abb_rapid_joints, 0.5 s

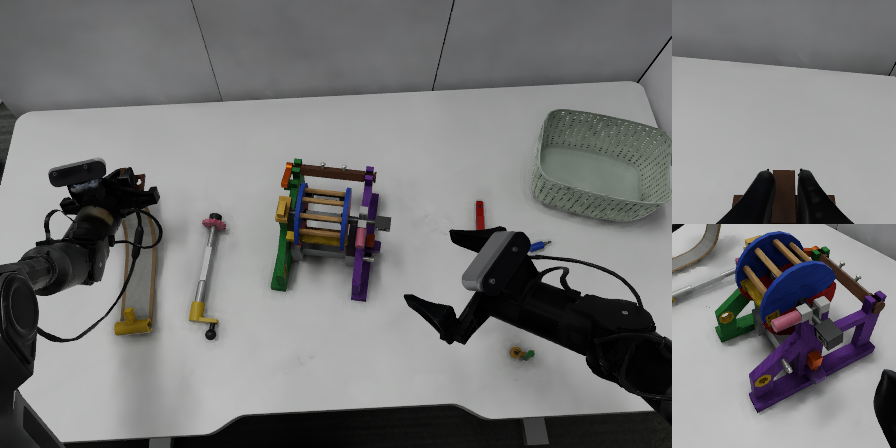R joints 17 69 -26 -81 -31 62, 260 -112 205, 55 70 -45, 78 -62 -3, 99. L joints 11 114 -49 16 -33 -14, 483 349 87, 87 0 -49, 5 -100 9, 10. Camera 14 11 861, 43 0 -90, -4 -100 -2
T_ROB_R: MoveAbsJ [16.7,69.4,-26.2,-80.9,-31.0,62.2], vmax, fine, tool0;
T_ROB_R: g_MoveTo 99.0;
T_ROB_L: MoveAbsJ [11.3,113.6,-49.2,15.6,-33.2,-14.4], vmax, fine, tool0;
T_ROB_L: g_MoveTo 9.7;

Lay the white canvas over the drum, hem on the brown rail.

T_ROB_R: g_MoveTo 99.6;
T_ROB_L: MoveAbsJ [6.4,85.1,-48.2,27.4,7.2,-35.8], vmax, fine, tool0;
T_ROB_L: g_MoveTo 0.0;
